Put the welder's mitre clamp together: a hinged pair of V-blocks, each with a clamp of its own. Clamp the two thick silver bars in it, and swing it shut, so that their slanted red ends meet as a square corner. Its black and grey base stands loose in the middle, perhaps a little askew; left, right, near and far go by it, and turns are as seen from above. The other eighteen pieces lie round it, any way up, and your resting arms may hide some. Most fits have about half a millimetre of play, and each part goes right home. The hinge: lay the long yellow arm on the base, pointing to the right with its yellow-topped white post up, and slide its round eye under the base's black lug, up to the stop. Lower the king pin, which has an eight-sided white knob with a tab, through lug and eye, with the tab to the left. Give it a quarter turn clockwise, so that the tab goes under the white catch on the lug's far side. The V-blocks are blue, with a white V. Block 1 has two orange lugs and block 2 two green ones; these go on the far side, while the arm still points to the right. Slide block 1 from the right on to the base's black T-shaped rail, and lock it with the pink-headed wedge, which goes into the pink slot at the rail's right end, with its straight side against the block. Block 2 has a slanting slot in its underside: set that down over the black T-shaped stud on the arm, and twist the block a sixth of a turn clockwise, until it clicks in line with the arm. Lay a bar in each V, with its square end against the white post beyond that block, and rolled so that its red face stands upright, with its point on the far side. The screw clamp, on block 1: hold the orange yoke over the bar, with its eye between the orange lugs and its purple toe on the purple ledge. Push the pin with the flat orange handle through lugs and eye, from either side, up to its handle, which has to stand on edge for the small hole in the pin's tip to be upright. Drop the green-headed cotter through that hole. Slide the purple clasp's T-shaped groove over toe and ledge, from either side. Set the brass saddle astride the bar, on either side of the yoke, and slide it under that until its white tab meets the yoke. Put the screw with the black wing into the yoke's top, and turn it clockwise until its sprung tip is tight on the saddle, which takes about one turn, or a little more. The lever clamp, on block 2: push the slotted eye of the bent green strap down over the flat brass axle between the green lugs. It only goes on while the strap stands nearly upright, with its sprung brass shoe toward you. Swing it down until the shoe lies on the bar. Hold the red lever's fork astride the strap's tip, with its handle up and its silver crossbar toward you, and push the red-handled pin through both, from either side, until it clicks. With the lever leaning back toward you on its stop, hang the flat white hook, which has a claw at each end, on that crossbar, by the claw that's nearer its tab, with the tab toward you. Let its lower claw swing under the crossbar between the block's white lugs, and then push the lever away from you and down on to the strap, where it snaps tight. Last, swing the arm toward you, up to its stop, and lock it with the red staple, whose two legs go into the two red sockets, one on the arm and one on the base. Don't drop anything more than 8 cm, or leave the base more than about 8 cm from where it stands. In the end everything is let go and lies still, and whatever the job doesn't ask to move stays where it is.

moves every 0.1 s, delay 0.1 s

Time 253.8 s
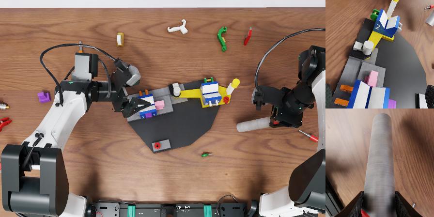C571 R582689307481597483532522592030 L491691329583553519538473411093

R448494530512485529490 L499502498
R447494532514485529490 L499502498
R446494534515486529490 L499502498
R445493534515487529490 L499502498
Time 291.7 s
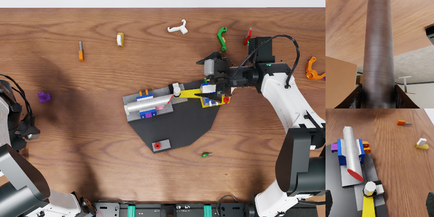C571 R531686338413546518510479597094 L391694283455577455573503432030

R516488489496512504500 L523494546520506498490
R518489487495514505500 L526493545521506497490
R519491486496515505500 L529492544521506496490
R519492484495515506500 L530491542520506495490
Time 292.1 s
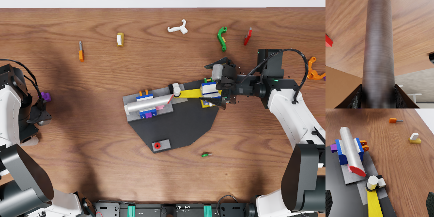C571 R536686334414542529523481595094 L399695295457585470569510428030

R519493482494515507500 L533490541520506494490
R519495481494516507500 L535490541520507493490
R518496480494516508500 L536490540520507492490
R516498480494516509500 L538489538520507491490
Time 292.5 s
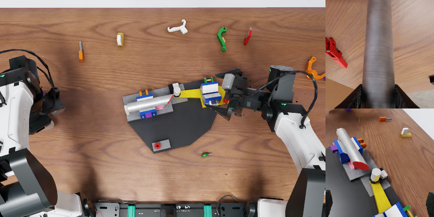C571 R541686328417538541538484591094 L408696306462591486564516425030

R516500479494516509500 L541488537519507491490
R516502478493515509500 L542488535519507490490
R515503480493514510500 L544489533518508489490
R513503481495514510500 L546489531518508488490
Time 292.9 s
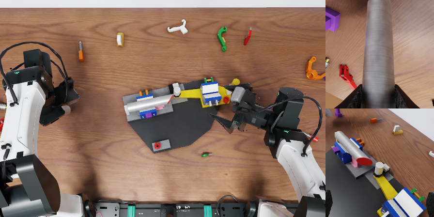C571 R546687320421532552552490585094 L419696316469595502560521423030

R511504480494513510500 L548490529517508487490
R510504483494512509500 L550491526515509487490
R509502488496510508500 L551492522514509486490
R508502490496509507500 L553493520513510486490
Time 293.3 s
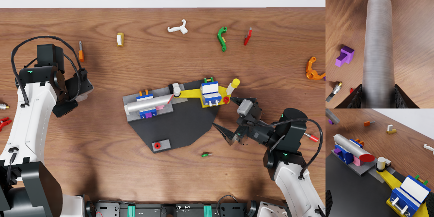C571 R548690313425527560562496579094 L431695324479596518555527421030

R506501494496507505500 L540493513510507488490
R506500496498506504500 L541493512509507488490
R506499497499506503500 L544492513510508487490
R506501495499506503500 L552491517511510486490
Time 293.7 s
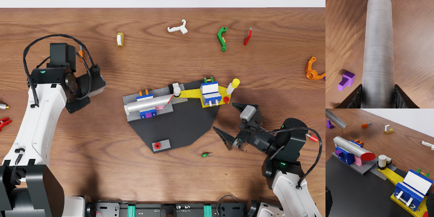C571 R549691311426525563565501576094 L442695329489596526552528419030

R505499498499505503500 L544491511509508488490
R505498501500504502500 L544491510508508487490
R504497502500503501500 L547492510509509487490
R504497502 L554492512510510485490
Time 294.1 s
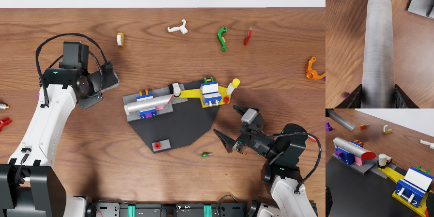C571 R549691309427524564567502574094 L453695334499594534548530418030

R504498502 L546493507507509487490
R504497502 L546492505505509487490
R503498502 L548493506506509486490
R503498502 L556493509507511485490
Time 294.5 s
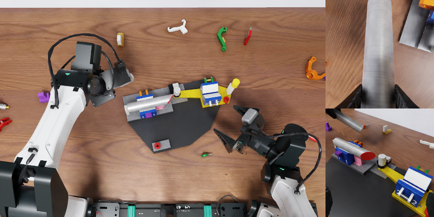C571 R550691310427524565567502574094 L464694337510591540544532416030

R503498502 L547496504504509487490
R503498502 L547499501502509487490
R503498502 L550501502502510487490
R503498502 L557501503503512486490
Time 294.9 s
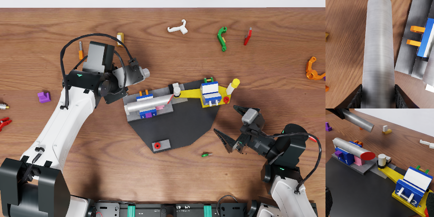C571 R550691310427524565567503574094 L476693340521588544540533415030

R503498501 L547501499501510488490
R502497501 L547500498501510487490
R501498501 L549499499501510487490
L557500499502512486490
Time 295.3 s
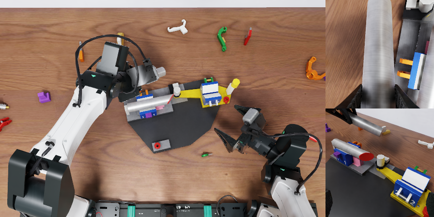C571 R550691310428523566568502573094 L488694342531584545536533413030

L548500496500510488490
L548497495500510488490
L550496495501510487490
L559495496502512486490
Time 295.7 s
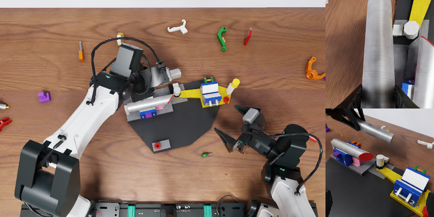C571 R550691310429524566568503573094 L499696342540581543531532410030

L549494494501511488490
L548495493500511488490
L551491495502511487490
L558491494502512486490
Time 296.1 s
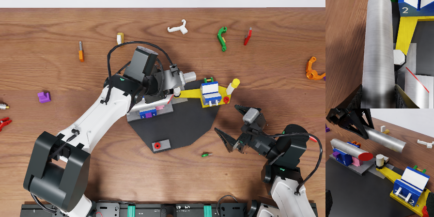C571 R550691310429524566568503573094 L510699341548578540527530408030

L550489493501511487490
L546488494501510488490
L543486496502509488490
L544485496502509488490
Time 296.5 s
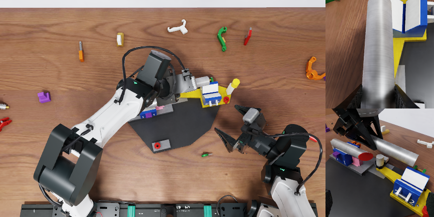C571 R550691310429524566568503573094 L520702339554576536522528407030

L541486494501509489490
L537485495501508489490
L532483496502507490490
L527484497502506491490
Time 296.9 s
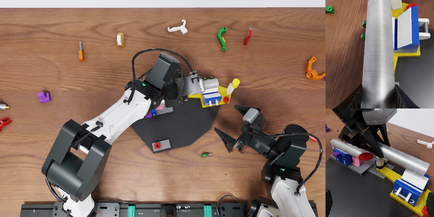C571 R550691310429524566568503573094 L526703338558574534520527406030

L525486498502506491490
L523489498502506492490
L522492496501506492490
L522493495501506493490
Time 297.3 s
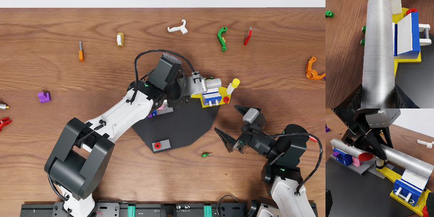C571 R550691310429524566568503573094 L528704339560573534520528406030

L521492494501506493490
L519492493500506493490
L518491493500505494490
L517490493500505494490
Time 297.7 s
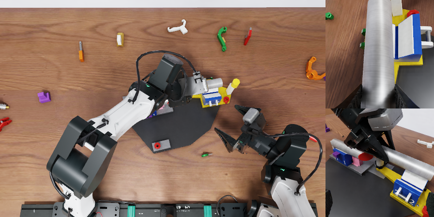C571 R550691310429524566568503573094 L529705339560572534520528406030

L517490493500505494490
L517490493500505494490
L516490493500505494490
L516490493500506494490
L517490493501506494490
L517490493501506494490
L516491493500506494490
L516491493500506494490
L516491493500506494490
L516491493500506494490
L516491493500505494490
L516490493501505494490
L514492493500505495490
L512493494500504496490
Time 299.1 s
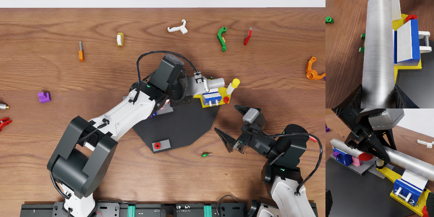C571 R550691310429524566568503573094 L531704339562570534519528406030

L511493494500504496490
L511493494500504496490
L511493494500504496490
L510493494500504496490
L510493494500504496490
L510493494500504496490
L510493494500504496490
L510493495500504497490
L507496496500502498490
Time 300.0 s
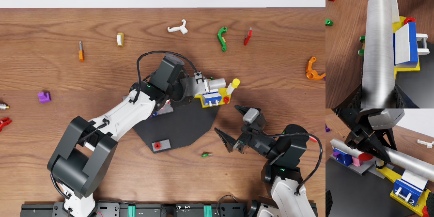C571 R550691310429524566568503573094 L532704338564570533518528406030

L503498499
L502497501
L502497500
L503496500
L504496499
L504496499500501498490
L505495499
L505495499
L505495499
L505495499
L504495499
L504495500
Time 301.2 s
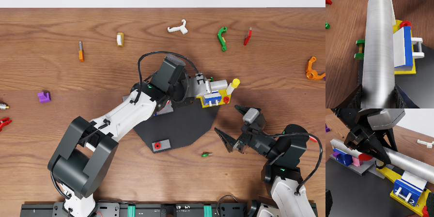C571 R550691310429524566568503573094 L533704337565570532517527405030

L503495501
L502496501
L502496501
L502496501
L502496501
L502496501
L502496501
L502496501
L501496502
L501496501
L501496502
L501496502
L501496502
L501496502
L501496502
L501496502
L501496502
L501496502
L500497501
hold
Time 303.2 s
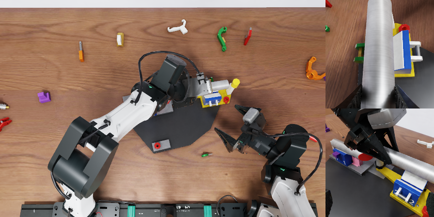C571 R550691310429524566568503573094 L534703337565569531517527405030

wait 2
L502505501501501500490
L503512501
L504518500500502500490
L502526497497502501490
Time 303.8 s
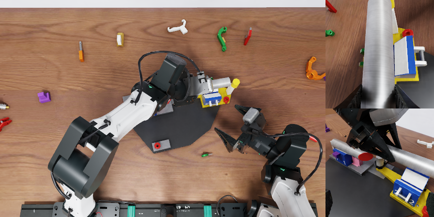C571 R550691310429524566568503573094 L535702339567566533518530406030

L501529494496502502490
L500526494497502502490
L500524494497501502490
L499525493497501503490
